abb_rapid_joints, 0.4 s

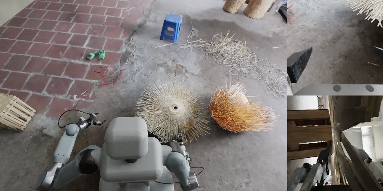R joints 95 -68 -152 50 -73 13 72, 326 -412 169, 98 1 18, -18 0 98, 36. L joints 90 -37 -40 -102 -30 13 41, 430 291 297, 59 -59 -56, -71 -71 0, 101. Camera -136 -48 1554, 52 -3 -85, -5 -100 1
T_ROB_R: MoveAbsJ [95.5,-67.9,-152.0,49.8,-73.1,12.7,72.3], vmax, fine, tool0;
T_ROB_R: g_MoveTo 36.0;
T_ROB_L: MoveAbsJ [89.7,-37.0,-40.5,-101.6,-30.3,13.1,41.5], vmax, fine, tool0;
T_ROB_L: g_MoveTo 101.4;

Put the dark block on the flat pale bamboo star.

T_ROB_R: MoveAbsJ [95.2,-68.6,-150.8,50.1,-73.4,12.9,71.3], vmax, fine, tool0;
T_ROB_R: g_MoveTo 44.8;
